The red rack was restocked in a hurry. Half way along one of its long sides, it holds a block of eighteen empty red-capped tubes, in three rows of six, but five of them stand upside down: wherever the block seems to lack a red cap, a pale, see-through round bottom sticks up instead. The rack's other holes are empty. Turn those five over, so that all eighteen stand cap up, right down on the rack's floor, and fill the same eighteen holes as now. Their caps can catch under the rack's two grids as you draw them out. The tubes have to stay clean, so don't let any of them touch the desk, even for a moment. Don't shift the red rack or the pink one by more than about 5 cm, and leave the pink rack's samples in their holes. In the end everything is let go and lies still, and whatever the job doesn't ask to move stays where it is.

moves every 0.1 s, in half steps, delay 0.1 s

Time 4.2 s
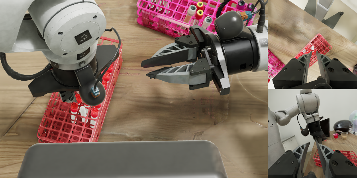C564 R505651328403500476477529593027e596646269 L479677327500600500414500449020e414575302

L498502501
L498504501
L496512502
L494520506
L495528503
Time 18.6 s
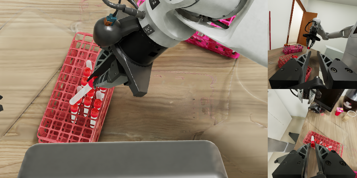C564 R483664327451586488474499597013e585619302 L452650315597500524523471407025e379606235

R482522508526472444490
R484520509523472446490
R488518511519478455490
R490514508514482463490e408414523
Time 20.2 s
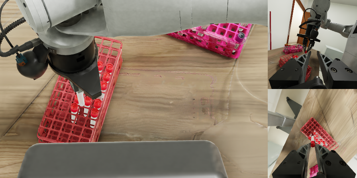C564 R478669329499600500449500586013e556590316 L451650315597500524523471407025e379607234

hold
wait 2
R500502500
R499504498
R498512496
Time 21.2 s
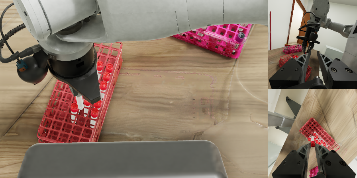C564 R478674329499600500449499586013e554590316 L451650315597500524523471407025e379607234

R501542497
R501544497
R503544496
R504544498
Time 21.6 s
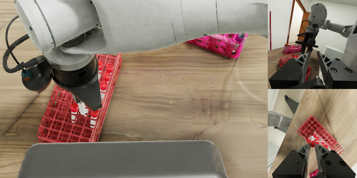C564 R478682329499600500449499586013e554594317 L451650315597500524523471407025e379607234

R501544497
R501540497e489514501
R501536497e489510501
R504528498
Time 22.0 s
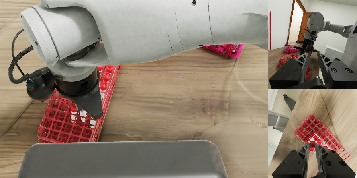C564 R478690329499600500449499586013e553597317 L451650315597500524523471407025e379607234

R501524497
R501516497
R502510499
R500504500
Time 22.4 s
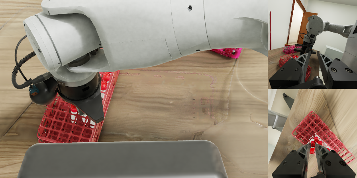C564 R478693328499600500449500586013e552599317 L451650315597500524523471407025e379607234

hold
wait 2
R499502498499500498514
R499500498499500498507
R500500500500500500505
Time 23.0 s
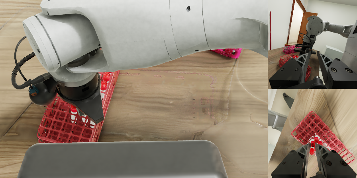C564 R478693328500600500449500586018e552599317 L451650315597500524523471407025e379607234

hold
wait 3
R500494500
R500490500
R500476500
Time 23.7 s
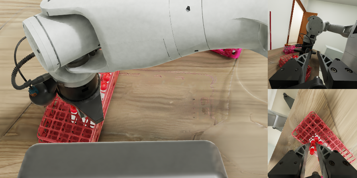C564 R478693328500600500449500586021e552598317 L451650315597500524523471407025e379607234

R499464503
R497468511
R495478516
R495490528
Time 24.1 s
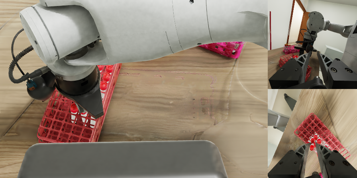C564 R478688329500600500449500586021e552596317 L451650315597500524523471407025e379607234

R493494536e481482499
R493496541e479484500
R495496544
R496498534
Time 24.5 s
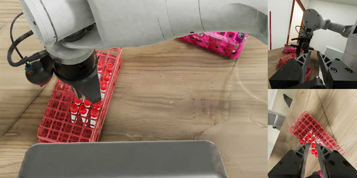C564 R477687336499600499449500586021e549594317 L451650315597500524523471407025e379607234

R496500525
R498500513
R499500507
hold
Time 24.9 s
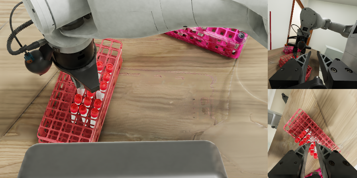C564 R476687340500600500449500586021e547594317 L451650315597500524523471407025e379607234

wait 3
R500500500
R500502500
R499508498
R501514497
R501520497
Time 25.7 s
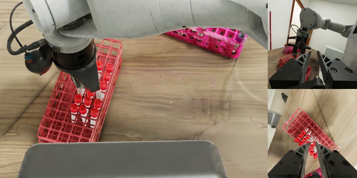C564 R476688340500600500449500586021e547594317 L451650315597500524523471407025e379607234

R500524500
R499522498
R498520496
R496512497
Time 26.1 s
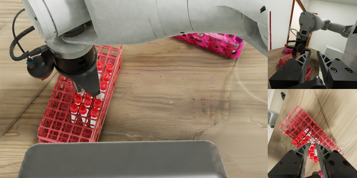C564 R476692340500600500449500586021e547596317 L451650315597500524523471407025e379607234

R499508498
hold
hold
R500502500500500500480
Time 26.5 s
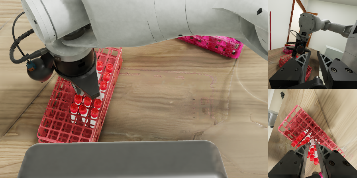C564 R476693339500600500449500586021e546597317 L451650315597500524523471407025e379607234

R500502500500500500480
R500500500500500500491
R500500500500500500491
R499500498500500500491
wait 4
R498496501
R496490502
R496486502
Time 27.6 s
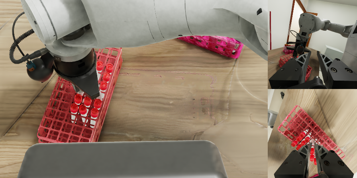C564 R476693339500600500449500586010e546597317 L451650315597500524523471407025e379607234

R497482504
R497488504
R499492503
R499494503
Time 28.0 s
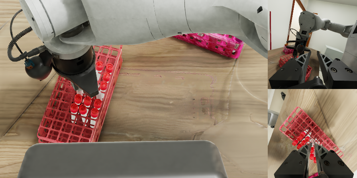C564 R476691339500600500449500586010e546596317 L451650315597500524523471407025e379607234

R499496503
R499496503
R499496503
R499496503
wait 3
R500498500
R500496500
R502492499
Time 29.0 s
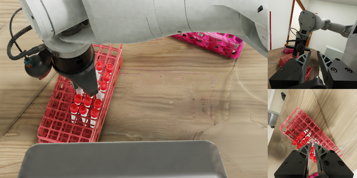C564 R475690340500600500449500586010e546596317 L451650315597500524523471407025e379607234

R502490499
R502486499
R501482497
R502478499
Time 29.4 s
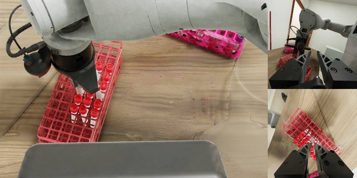C564 R476688340500600500449500586010e546594317 L451650315597500524523471407025e379607234

R502478499
R500478500
R500478500
R502478499
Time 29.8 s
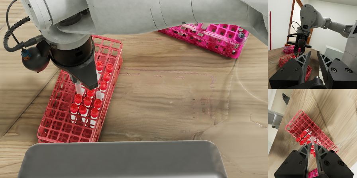C564 R476683339500600500449500586010e547591317 L451650315597500524523471407025e379607234

R502478499
R502484499
R502486499
R502492499
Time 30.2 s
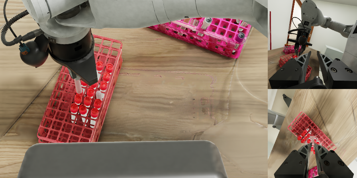C564 R476680339500600500449500586010e548589317 L451650315597500524523471407025e379607234

R500496500
hold
Re497490499
Re497490499
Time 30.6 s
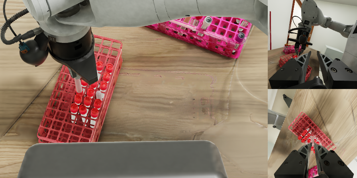C564 R476679339499600499450500586010e548589316 L451650315597500524523471407025e379607234

hold
hold
hold
hold
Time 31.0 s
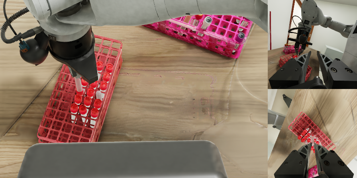C564 R476679340500600500449500586010e548588316 L451650315597500524523471407025e379607234

hold
hold
R500496500
R500492500
R500478500
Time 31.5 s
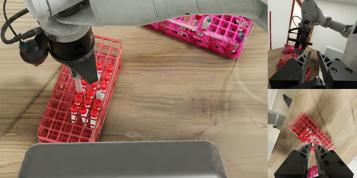C564 R476679339500600500449500586010e548587316 L451650315597500524523471407025e379607234

R500466500
R498456501501502502491
R499454503
R502460499498508508491
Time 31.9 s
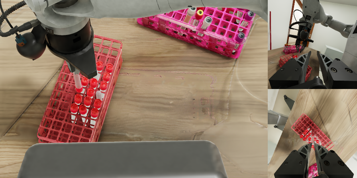C564 R476671339500600500450500586010e550584316 L451650315597500524523471407025e379607234

R505466497496514514491
R512474493491518525491
R514480488488520536491
R521484484482526546491 L503500501
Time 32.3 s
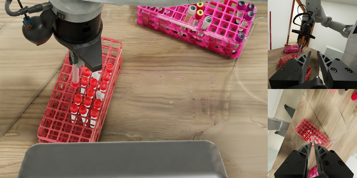C564 R477666338486599497459497591010e560585314 L451650315597500524523471407025e379607234

R522482479479526553491
R527480478474526556491 L512500505
R528478476469524560491 L522500506
R531478478468524561491 L533498507
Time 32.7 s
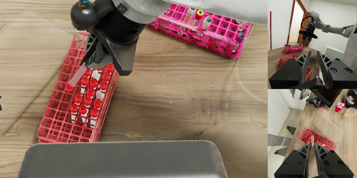C564 R482661334444581486478502598010e587600305 L453651315597501524523471407025e379606236

R536480478465522561491 L539498508
R534480479464516559491 L546498509
R535482481463514557491 L549500510
R532484484466512555491 L550500509
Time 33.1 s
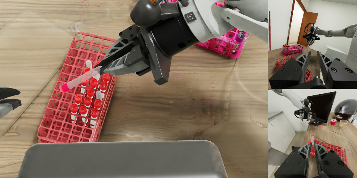C564 R487656329416549478485517597010e601611292 L460651317597500525524471407025e378603241

R533486486471508550491e518556454 L550500509
R530490488479504544491e507552467 L547502506
R526490493483504539491 L541504505
R519496494489502526491 L530506501
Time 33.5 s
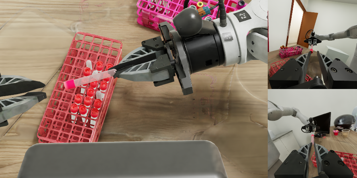C564 R493651326404512475480528594010e604620284 L469650320597500525523472407025e378597252

R514500497494502517491 L523504501
R507498501497502511491 L513502499
L506500499
hold
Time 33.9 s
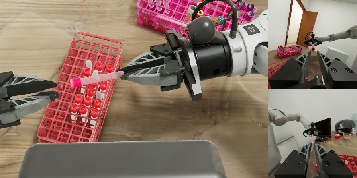C564 R495651325403500476477529593010e604623282 L473651320597500524523471407025e379595257

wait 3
L503500501
L505500502
L514498504
L521498505
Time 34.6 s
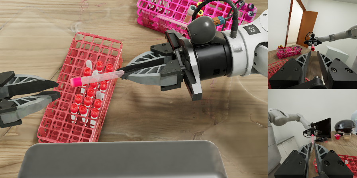C564 R495651326403500476477529593010e604623282 L474651321597500524523471407025e380594259

L528498505
L532500505
L531502503
L527502503
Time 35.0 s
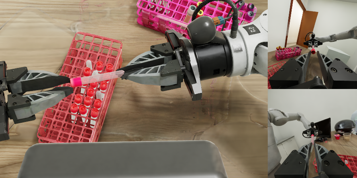C564 R495651326403500476477529593010e604623282 L480650322597500524523471407025e381593264

L517502502
L512500500
L504500500499500498474
L502500499499500498474e503494510
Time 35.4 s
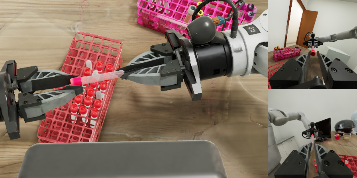C564 R495651325403500476477529593010e604623282 L482650323597500524523471407019e382592268

L499502498500500500487e504492507
L500500500501500502487
L500500500501500502487
hold
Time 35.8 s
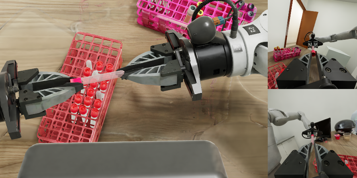C564 R495651326403500476477529593010e604623282 L482650323597500524523471407013e382591269

hold
hold
hold
R500500500500500500517
R500500500500500500517
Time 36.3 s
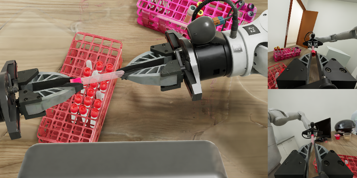C564 R495651325403499476477529593012e604623282 L482650323597500524523471407013e382591268

R500500500500500500514
hold
hold
hold
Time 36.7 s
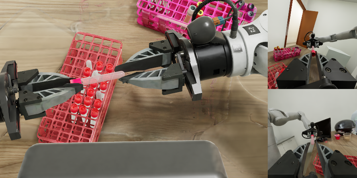C564 R495651325403499476477529593025e604623282 L482650323597500524523471407013e382591268

hold
R503500501
R505500502
R519500505
R532500508
R543502513 L499504503497500506490
R547500515 L498506505496500514490
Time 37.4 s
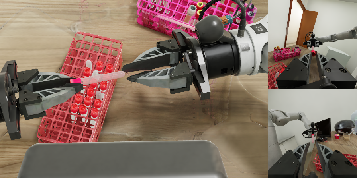C564 R500651326403499476477530593025e605623281 L483651323597503524523470407013e382590268

R543500515 L497506511498500522490
R536500512 L496508514500500530490
R523500508 L495508519508502539490
R513498507 L494508522516506546490
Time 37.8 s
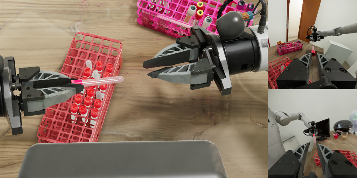C564 R507651328403499476477530593025e606622280 L482655324595521523528473408013e382587265

R505498502 L496508525525514554490
R503498501 L496512525531520561490
R503500501 L496514525536530565490
L496516523537538567490
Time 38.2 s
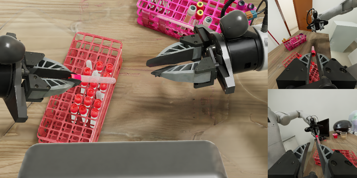C564 R507651328403499476477529593025e607622280 L480659329582554520523501403013e385577267

L496520523534548566490e563424561
L495522521530552568490e576430563
L494524522524556564490
L496524518519562563490
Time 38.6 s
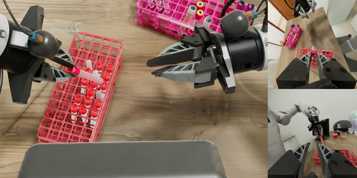C564 R508651329403499476477529593025e607621280 L479663334550586512476527407013e402560280

L493524520514562559490
L495522516509562554490
L495520516503556546490
L497520515500552541490e580502545
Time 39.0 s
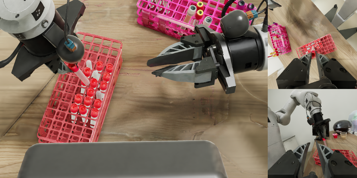C564 R508651329403499476477529593025e607621280 L477667337518598504431516430013e421552291

L497516511499542530490e556510535
L501514506495532521490
L498508505496518514490
L499506503498510508490
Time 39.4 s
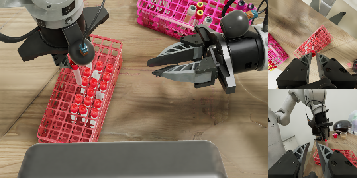C564 R508651329403499476477529593025e607621280 L476669339503600501415502447013e431552296

L498504501
hold
hold
hold
